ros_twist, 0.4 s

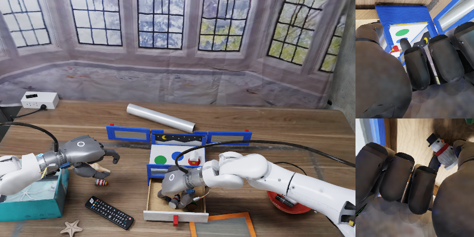R 487 16 38, 15 -10 -98, -53 -85 0, 22, tips -46 -145 235, -44 -177 234, -17 -140 136, 2 -141 135, 18 -144 125. L 537 220 151, 23 -34 -91, 81 -44 37, 31, tips -61 144 228, -59 184 227, -28 144 137, -6 148 132, 11 151 128. Camera -40 31 918, 72 -2 -69, 0 -100 3

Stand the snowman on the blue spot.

right_twist: {linear: {x: 0.008, y: 0.025, z: 0.002}, angular: {x: 0.00, y: -0.01, z: -0.66}}
right_gripper: {position: 0.013}
right_thumb: {thumb_x: 0.000, thumb_y: 0.000, thumb_z: 0.000}
right_index: {index_x: 0.000, index_y: 0.000, index_z: 0.000}
right_middle: {middle_x: 0.000, middle_y: 0.000, middle_z: 0.000}
right_ring: {ring_x: 0.000, ring_y: 0.000, ring_z: 0.000}
right_little: {little_x: 0.000, little_y: 0.000, little_z: 0.000}
left_twist: {linear: {x: 0.000, y: 0.000, z: 0.000}, angular: {x: 0.00, y: 0.00, z: 0.00}}
left_gripper: {position: 0.033}
left_thumb: {thumb_x: 0.000, thumb_y: 0.000, thumb_z: 0.000}
left_index: {index_x: 0.000, index_y: 0.000, index_z: 0.000}
left_middle: {middle_x: 0.000, middle_y: 0.000, middle_z: 0.000}
left_ring: {ring_x: 0.000, ring_y: 0.000, ring_z: 0.000}
left_little: {little_x: 0.000, little_y: 0.000, little_z: 0.000}
